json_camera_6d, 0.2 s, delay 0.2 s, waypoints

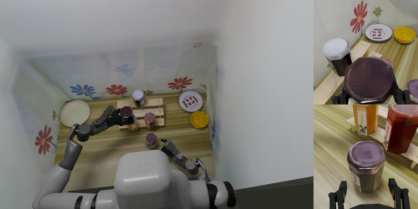R 11 251 1185, -69 -32 65, 64 -70 33, 72. L -171 60 1093, 71 -31 63, 62 69 -37, 70. Camera 1267, -2 -45 -89
{"right": {"position": [0.011, 0.251, 1.185], "rotation": [-0.342, -0.643, -0.685, 0.635, -0.696, 0.335], "gripper": 0.072}, "left": {"position": [-0.171, 0.060, 1.093], "rotation": [0.318, -0.654, -0.687, 0.623, 0.690, -0.368], "gripper": 0.070}}

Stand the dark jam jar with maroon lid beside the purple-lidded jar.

{"right": {"position": [0.011, 0.252, 1.185], "rotation": [-0.348, -0.642, -0.683, 0.628, -0.701, 0.339], "gripper": 0.072}, "left": {"position": [-0.128, 0.163, 1.092], "rotation": [0.285, -0.681, -0.675, 0.699, 0.630, -0.340], "gripper": 0.029}}
